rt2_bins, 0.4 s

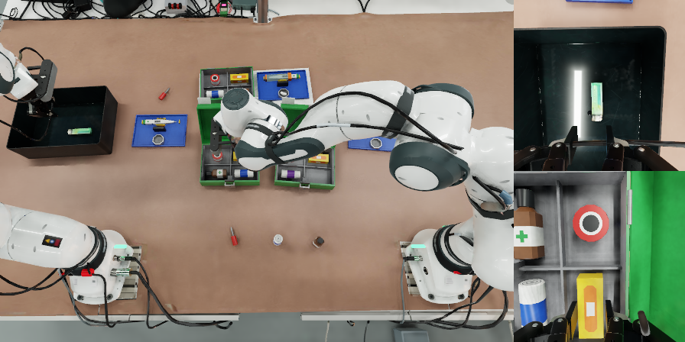R 332 80 32, 0 0 -100, 100 0 0, 34. L 440 701 167, 0 -1 -100, -100 -5 0, 35. Camera -99 25 1034, 35 1 -94, 0 -100 -1

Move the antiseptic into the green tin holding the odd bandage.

0 126 128 159 128 128 128 155 128 128 128 128 128 128 157
